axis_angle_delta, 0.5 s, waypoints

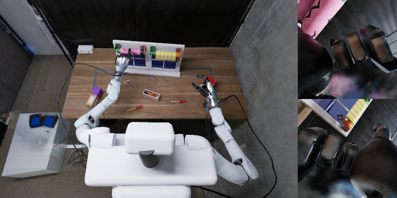R 478 -293 303, 53 85 0, -85 53 0, 56, tips -28 -129 246, -27 -199 247, -5 -142 145, 21 -138 143, 37 -147 131. L 707 176 305, 96 -9 -26, 26 -3 97, 63, tips -49 131 233, -51 206 231, -20 155 132, 0 156 130, 15 166 116. Camera -180 -10 1308, 46 2 -89, 2 -100 -2

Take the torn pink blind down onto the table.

right position: 0.0 0.0 0.0; rotation: 0.22 0.68 0.71 0.1; gripper: 5.5
left position: 3.6 -0.3 -1.2; rotation: 0.00 0.67 0.75 0.6; gripper: 6.3
